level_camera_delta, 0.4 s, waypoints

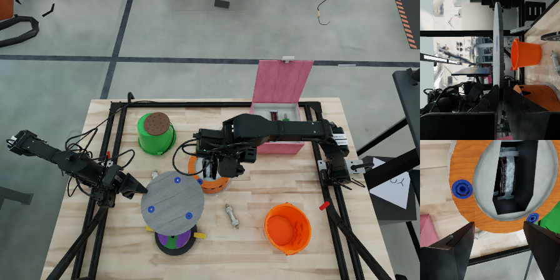R 22 706 289, -22 96 19, -97 -23 4, 49. L -212 681 162, 94 0 -33, 0 100 0, 4. Camera 919, -2 90 44, 100 2 0

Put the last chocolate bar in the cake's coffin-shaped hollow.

R577526619504498488501 L500500500500500500496
